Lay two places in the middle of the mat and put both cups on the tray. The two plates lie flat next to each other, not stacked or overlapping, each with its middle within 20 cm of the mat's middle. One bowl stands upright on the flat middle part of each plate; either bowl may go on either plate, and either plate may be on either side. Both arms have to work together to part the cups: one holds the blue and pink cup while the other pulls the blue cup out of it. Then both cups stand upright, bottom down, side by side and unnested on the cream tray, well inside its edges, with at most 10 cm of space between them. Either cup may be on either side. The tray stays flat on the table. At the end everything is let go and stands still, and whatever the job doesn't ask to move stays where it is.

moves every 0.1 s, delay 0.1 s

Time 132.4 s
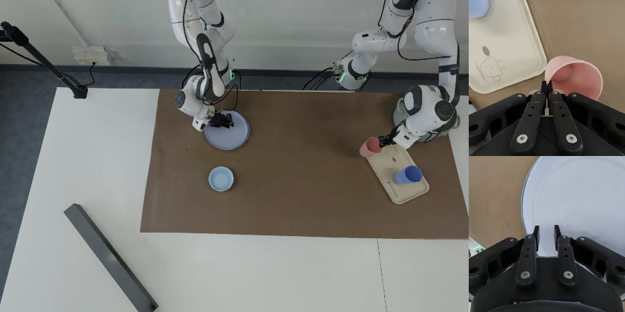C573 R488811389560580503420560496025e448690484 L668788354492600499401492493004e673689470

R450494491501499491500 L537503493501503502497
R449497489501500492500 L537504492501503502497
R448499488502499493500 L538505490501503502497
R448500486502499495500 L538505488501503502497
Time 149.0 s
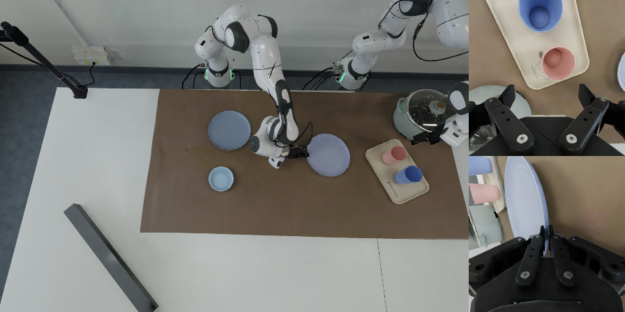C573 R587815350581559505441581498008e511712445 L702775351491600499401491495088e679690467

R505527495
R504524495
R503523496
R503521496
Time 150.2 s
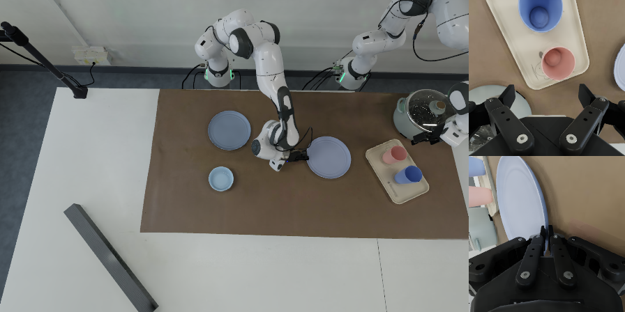C573 R589822348581559504441581497007e514717442 L702775351491600499401491495088e679690467

R498498502
R499498502
R499498502
R499498502
R499498502
R499498502
R499498502
R499498502
R499498502
R499498502
R499498502
R499499503
R499500503
R499501503
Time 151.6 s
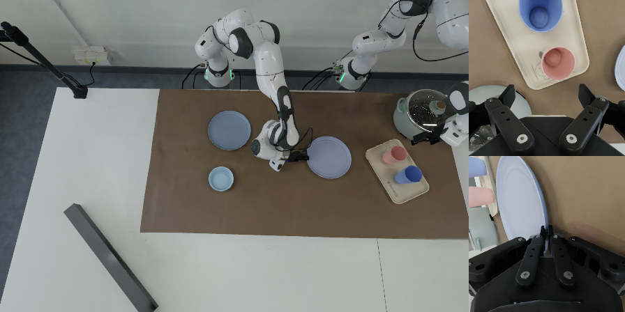C573 R589822348581559504441581497007e514717442 L702775351491600499401491495088e679690467

R499501502
R499500502
R499499501500499500518
R499497501500499500518
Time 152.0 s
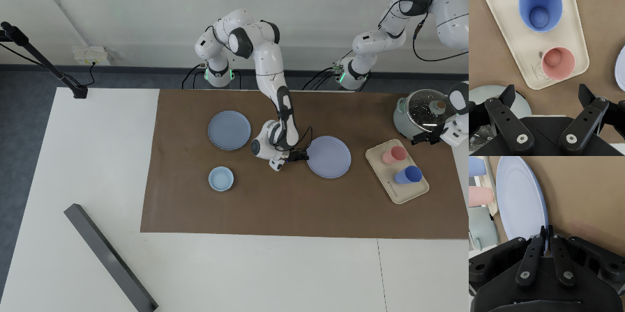C573 R589822349581559504442581497007e514717442 L702775351491600499401491495088e679690467

R498497500500499501518
R497497500500500501508
R492499500
R487500501
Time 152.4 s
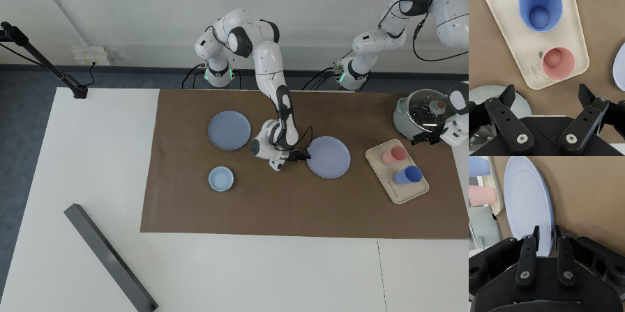C573 R589820348582558504442582497025e513716443 L702775351491600499401491495088e679690467

R477496501
R468490500
R455479500
R444469500
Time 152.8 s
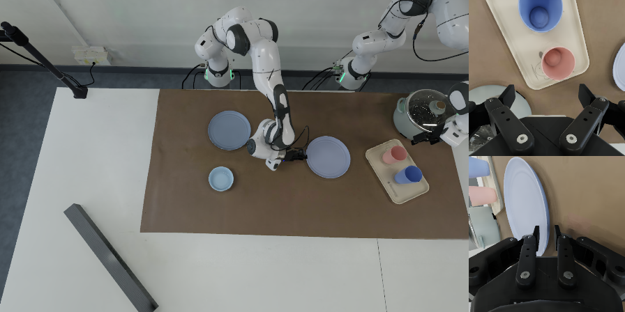C573 R581817348581559504442581497025e510712444 L702775351491600499401491495088e679690467

R443472505
R446478509
R450487514
R467496512
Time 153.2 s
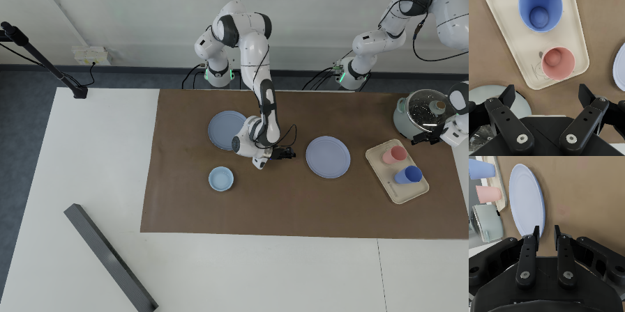C573 R564808348581558504442582498025e502706446 L702775351491600499401491495088e679690467

R468501514
R466504514
R459505516
R467503512e481490504
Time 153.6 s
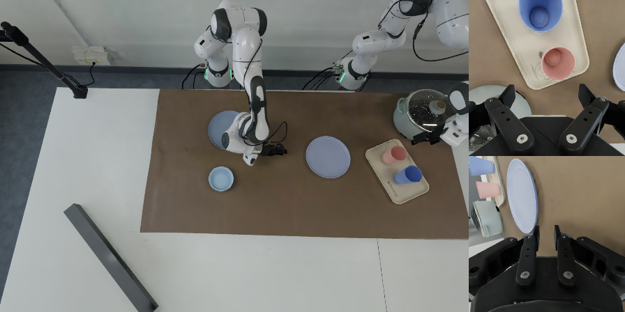C573 R555808352581558505442581498025e498703448 L702775351491600499401491495088e679690467

R464501512e479490505
R462499513
R458500514
R468500511
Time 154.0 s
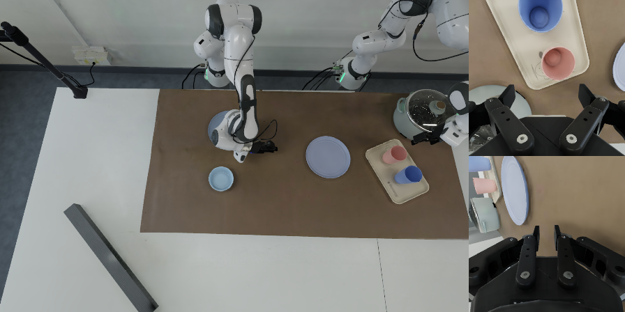C573 R542809356581558505442581498025e492699450 L702775351491600499401491495088e679690467

R466500511
R463501512
R457501514
R465501510
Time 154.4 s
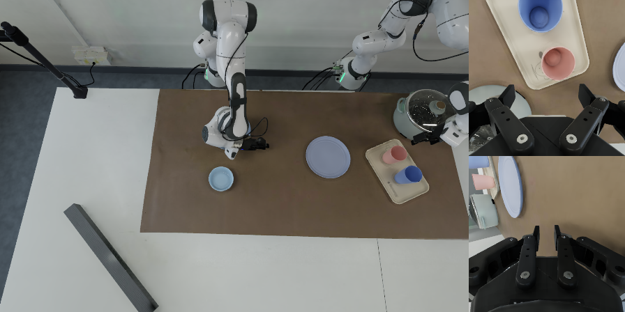C573 R533809359581558505442581498025e488697451 L702775351491600499401491495088e679690467

R463500510
R461500511
R456501513
R465500509
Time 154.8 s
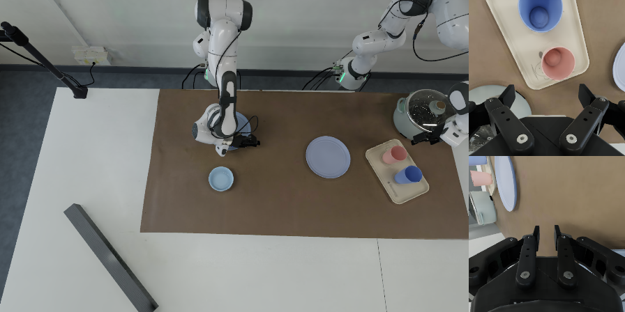C573 R522809363581558505442582498025e484696453 L702775351491600499401491495088e679690467

R464499509499500500500
R461500510
R455501512
R464501508
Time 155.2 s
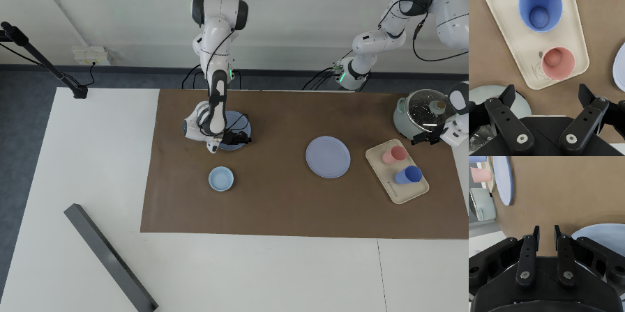C573 R510809368582557505443582497025e479695454 L702775351491600499401491495088e679690467

R463500509
R461500510
R455500512
R464500508
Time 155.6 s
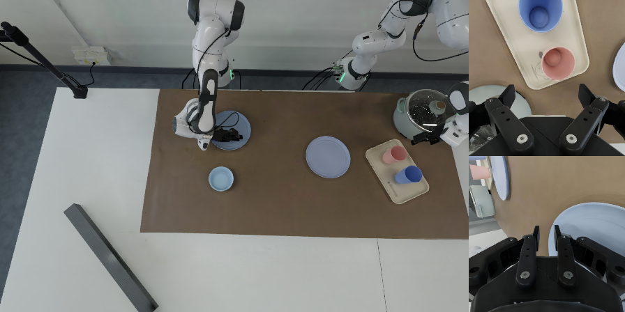C573 R499809372582557505443582497025e476694454 L702775351491600499401491495088e679690467

R462500508
R460500509
R454501511
R463501508
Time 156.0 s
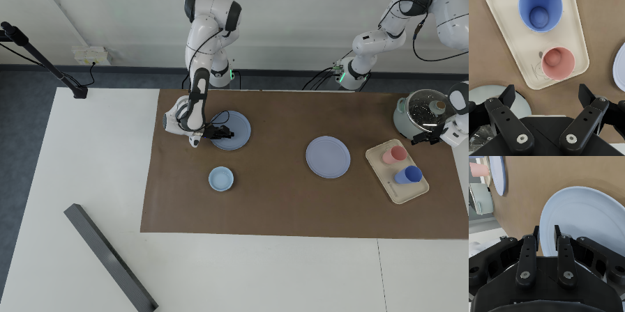C573 R489809375582556505444583497025e473694455 L702775351491600499401491495088e679690467

R461501508e487501498
R458503509
R453503511
R462501506
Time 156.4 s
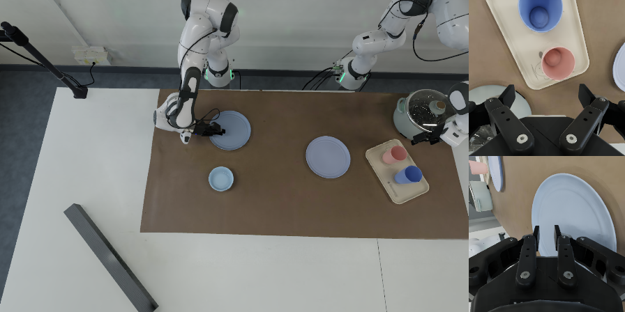C573 R479809379583556505444583497025e470694455 L702775351491600499401491495088e679690467

R460502505
R458503506500499503500
R454504506501499503500
R457505504501499503500
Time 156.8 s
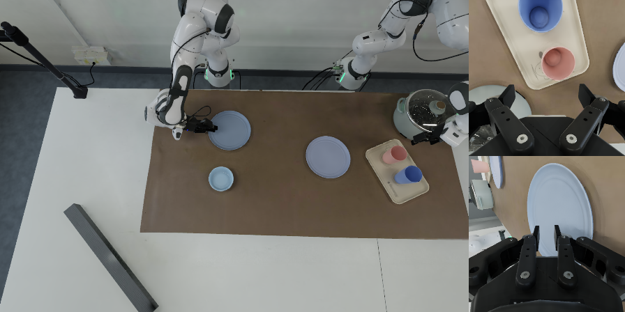C573 R468808383584555503446584496025e467694455 L702775351491600499401491495088e679690467

R463513500502499504500
R469521498502498505500
R474525497502497505500
R477526496503497505500
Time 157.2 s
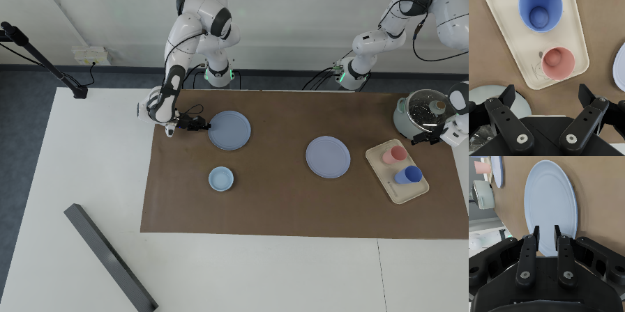C573 R461809385584554502446584496025e465695452 L702775351491600499401491495088e679690467

R479523495503498505500
R481520494502498504500
R482518493502499504500
R482516492502499503500
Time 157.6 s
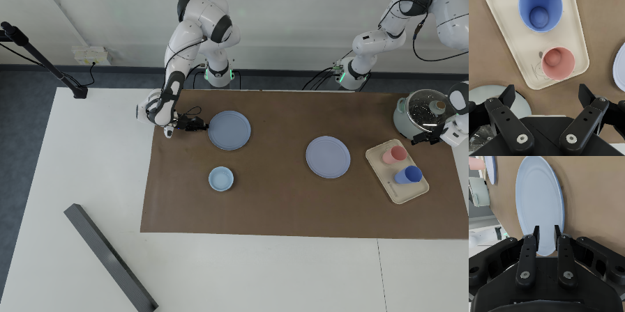C573 R459813387583555503445583496025e466697449 L702775351491600499401491495088e679690467

R483516491501499503500
R484515491501499503500e497512481
R486513490501500503500
R487511490501500503500
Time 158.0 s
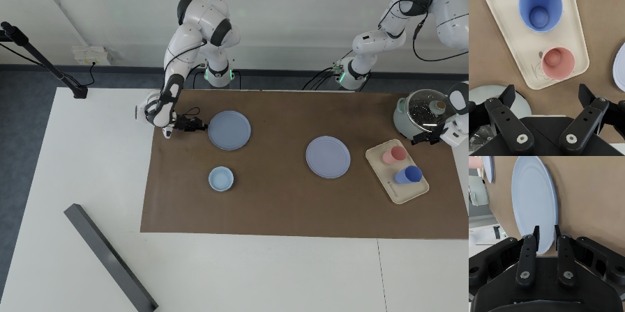C573 R457815387583555504445583496025e466698447 L702775351491600499401491495088e679690467

R488510490501500503500
R488510490501500503500
R489510490501499503500
R489510490501499503500
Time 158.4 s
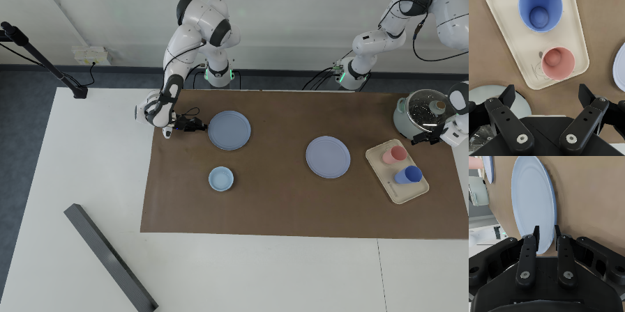C573 R457815387583555504445583496025e465699446 L702775351491600499401491495088e679690467

R490509491501499503500
R493508494
R496505497
hold
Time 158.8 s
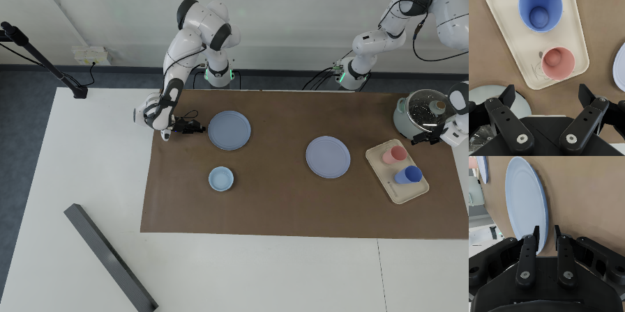C573 R454818385582557505443582496025e465700443 L702775351491600499401491495088e679690467

R501498499
R502495500
R502495500
R501496500
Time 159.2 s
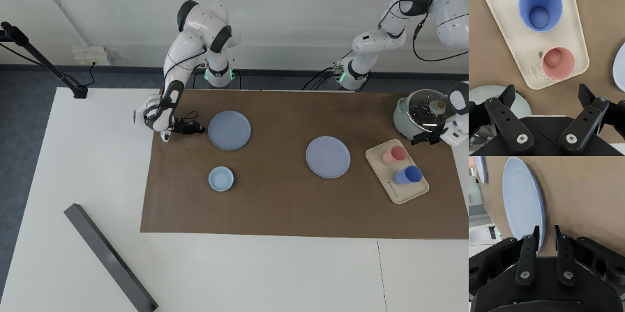C573 R454819385582558506443582497025e465701442 L702775351491600499401491495088e679690467

R501496500
R501496501
R501496501
R501497501
R501497501
R501498502
R501500502
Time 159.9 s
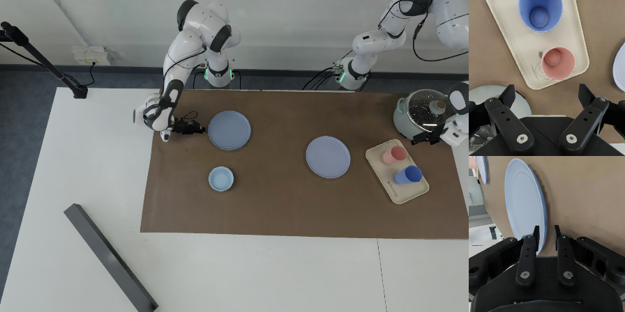C573 R454818384582557505443582496025e465701442 L702775351491600499401491495088e679690467

R501501503
R501501503
R501501503
hold
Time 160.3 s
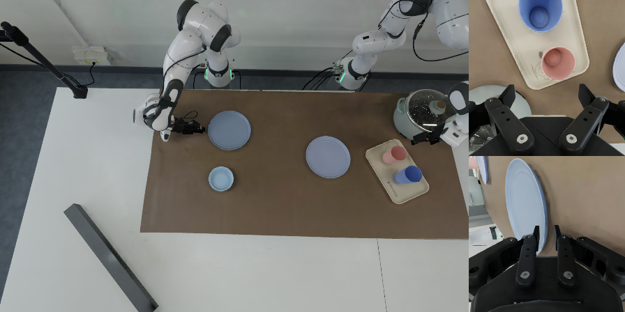C573 R454818384582557505443582496025e465701443 L702775351491600499401491495088e679690467

hold
hold
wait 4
R511504500
R522507501
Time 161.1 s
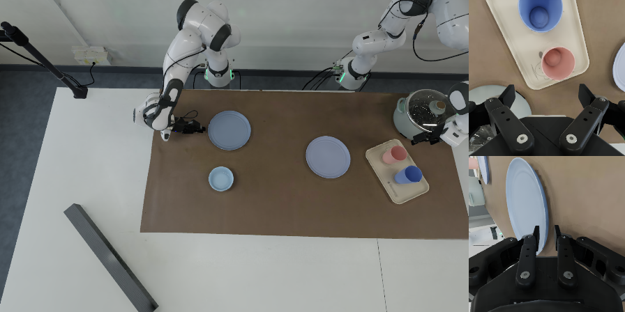C573 R455818385582557505443582496025e465700443 L702775351491600499401491495088e679690467

R524508501
R523507499
R516506497
R511505495
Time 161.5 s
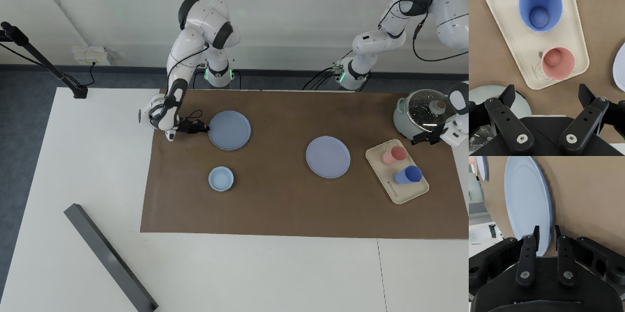C573 R461820387582557507443582495025e467700444 L702775351491600499401491495088e679690467

R507505495500503500500
R507505494500503500500
R507504494
R507504494
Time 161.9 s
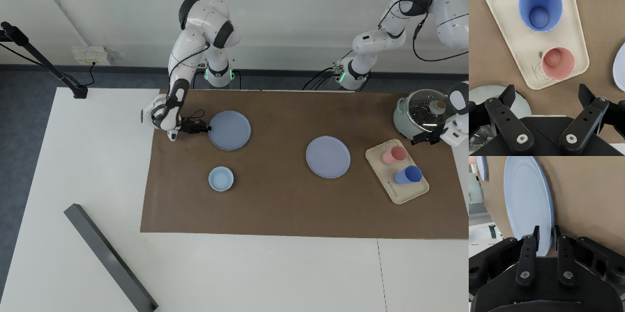C573 R462820387582557507443582496025e467699444 L702775351491600499401491495088e679690467

R507504494
R508504494
R508503494
R508502494
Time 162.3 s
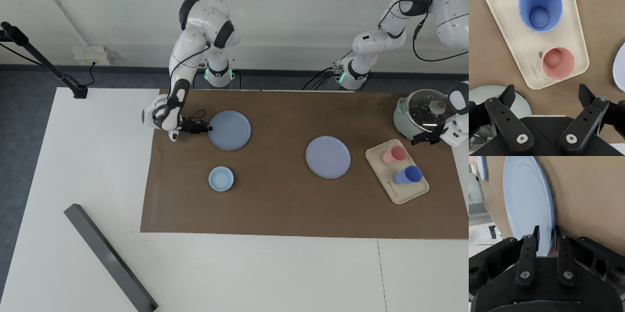C573 R463821387582557507443582496025e468699444 L702775351491600499401491495088e679690467

R508502494
R509502494
R508502494
R507502494
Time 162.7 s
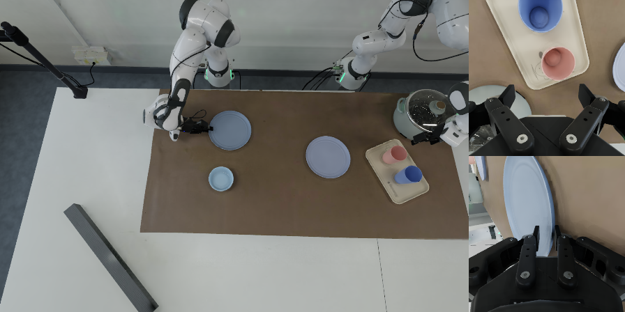C573 R464821387582557507443582495025e468699445 L702775351491600499401491495088e679690467

R506502494
R505502494
R504502495
R503502497
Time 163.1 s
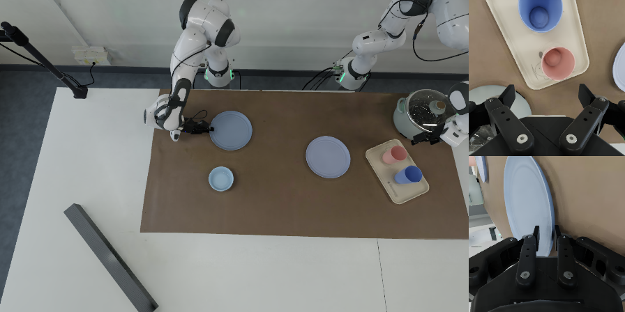C573 R465821386582557505443582496025e468699445 L702775351491600499401491495088e679690467

R501502499500501501475
R500502499500501501475
R500502500500500500477
R501499500500500500492
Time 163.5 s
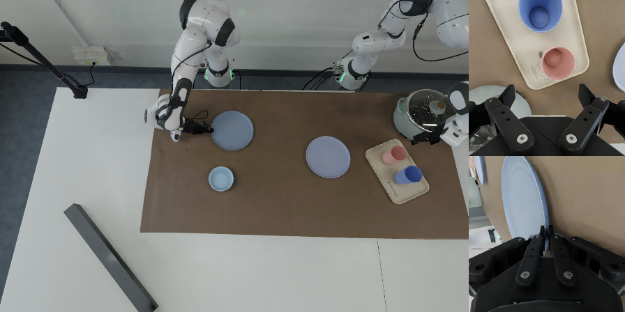C573 R466822386581558505442582497007e468699446 L702775351491600499401491495088e679690467

R500498499500500499493
R499498499500500499493
R499498499
R499498499
R499498499
R499498499
R497478499
R495458499
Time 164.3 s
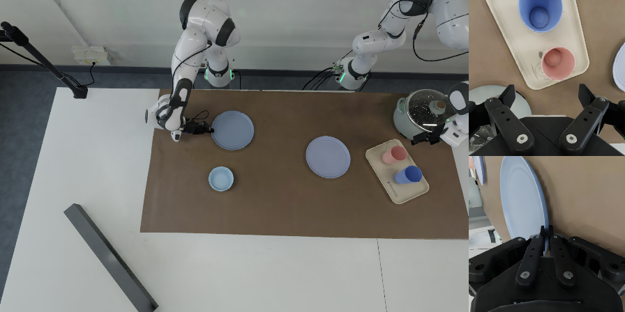C573 R466822385582558504443582497007e468698446 L702775351491600499401491495088e679690467

R494460500
R496469503
R498483506
R500495508501497501493
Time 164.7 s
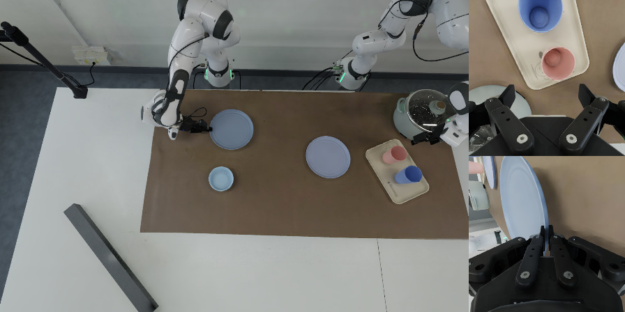C573 R465811383583556502444583497007e466695452 L702775351491600499401491495088e679690467

R501501509502497502493
R501503510502497502493
R501502508502498501493
R500500505
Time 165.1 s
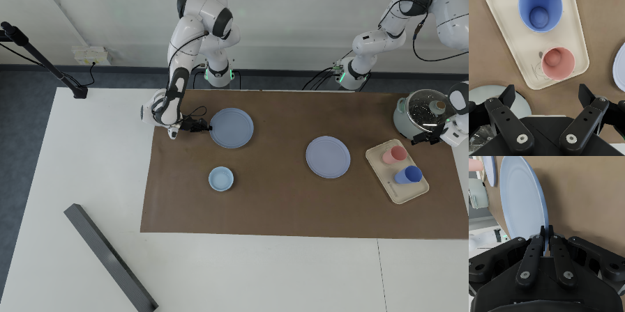C573 R465812385582557504443582497007e466695453 L702775351491600499401491495088e679690467

R499499502
hold
hold
hold
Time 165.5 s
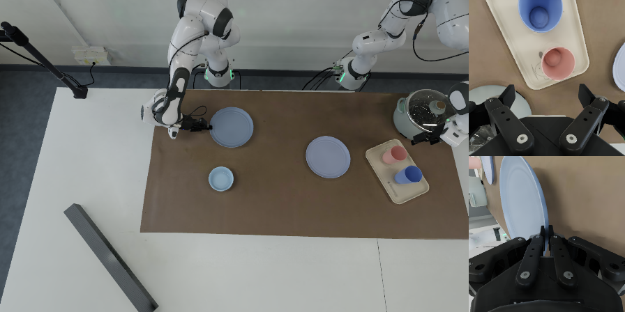C573 R465812385582557505443582497007e466695453 L702775351491600499401491495088e679690467

hold
hold
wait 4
R513501493
R527501486500502500493
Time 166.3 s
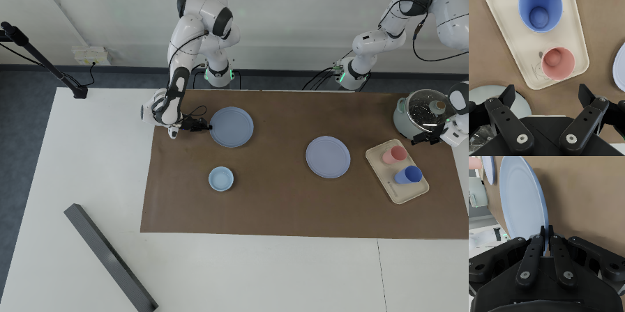C573 R465811385582557505443582497007e467694453 L702775351491600499401491495088e679690467

R538501480500503500493
R544502474499505501493
R545504472498506501493
R544504472498506501493
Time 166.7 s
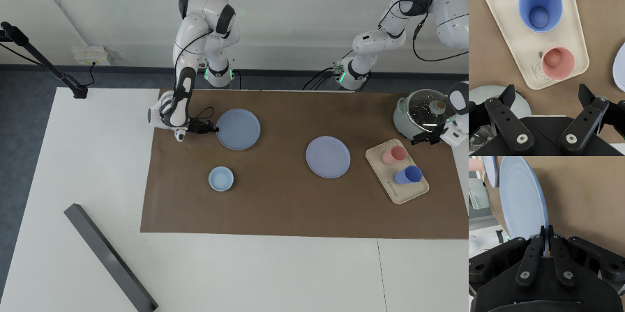C573 R475811381582557506443582498007e469694454 L702775351491600499401491495088e679690467

R543503473498507501493
R542503473498507501493
R541503473498507501493
R541503473498507500493
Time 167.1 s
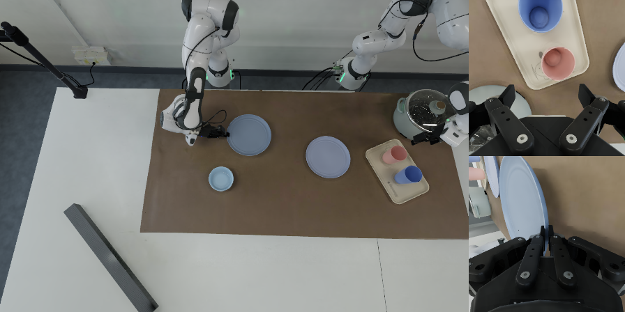C573 R489811374581558503442581500007e472693455 L702775351491600499401491495088e679690467

R542504472498507500493
R541505473498507500493
R541505472499506501493
R540505471499506501493
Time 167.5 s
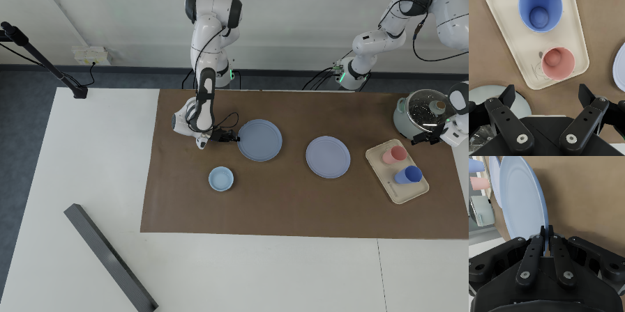C573 R502811368582558499443582502007e475693456 L702775351491600499401491495088e679690467

R540505469499506502493
R540507467499506502493
R539509466499506502493
R536511467499506502493
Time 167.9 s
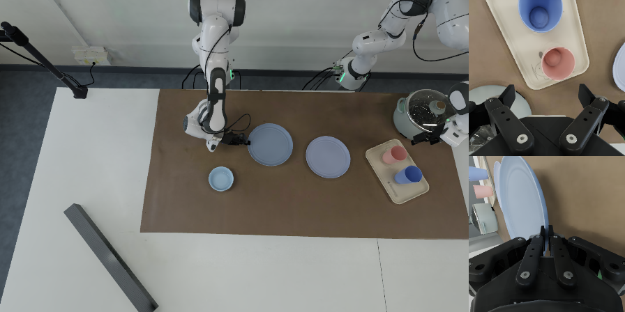C573 R517809362582557495443582505007e479694456 L702775351491600499401491495088e679690467

R527514471499505502493
R518523476499504502493
R510528479499503502493
R506531481499503502493
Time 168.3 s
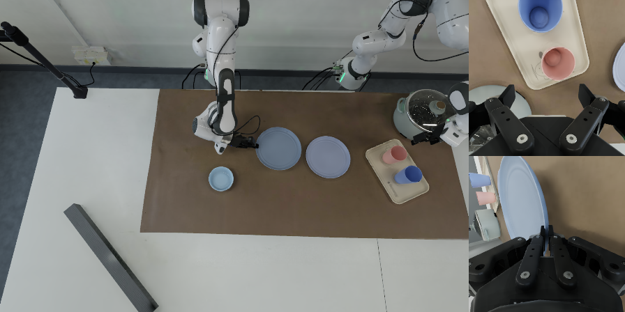C573 R524810359581558494443582506007e482695454 L702775351491600499401491495088e679690467

R504531481499503502493
R504529482498502502493
R504526482497501502493e509514479
R504524483496501502493e508513480
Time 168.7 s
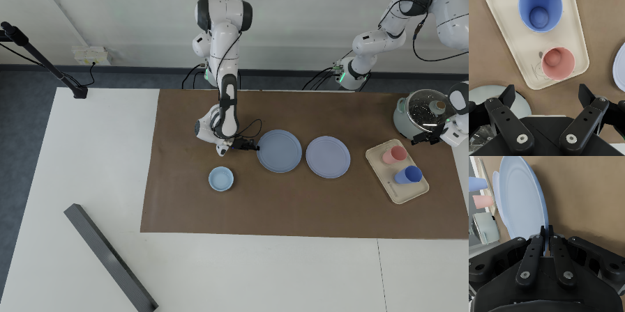C573 R526815358581558494442581509007e484697451 L702775351491600499401491495088e679690467

R503523483496501501493
R501523484496501501493
R500522484496501501493
R499520485496501501493
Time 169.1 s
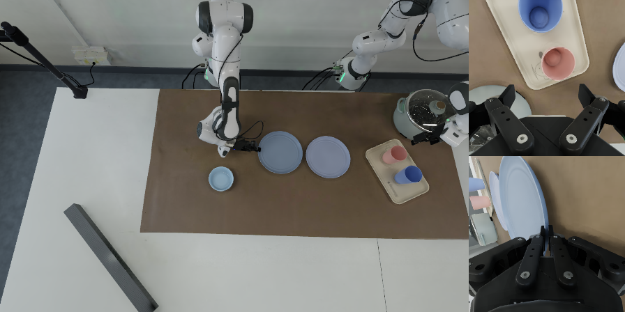C573 R527817357581559494442581509007e485698449 L702775351491600499401491495088e679690467

R499517485496501501493
R499515485496501501493
R498514485496501500493
R498514486496501500493
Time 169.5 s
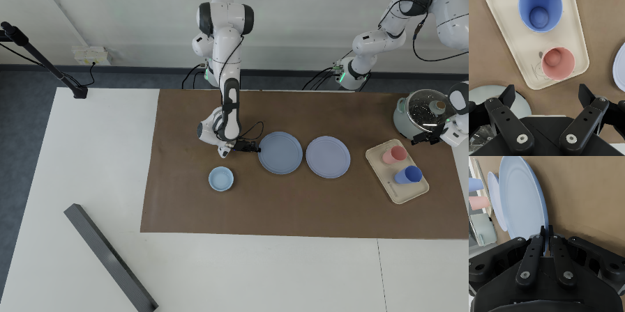C573 R527818357581559493442581509007e486699448 L702775351491600499401491495088e679690467

R498514489497501501493
R499512492
R500506496
R501500498
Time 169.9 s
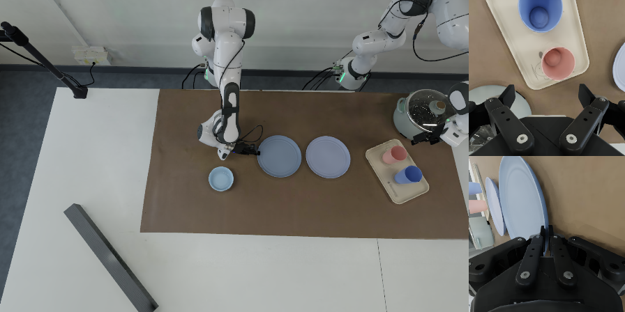C573 R527823354580559491441581507007e487701446 L702775351491600499401491495088e679690467

R501497500
R500496501
R500497502
R500497502
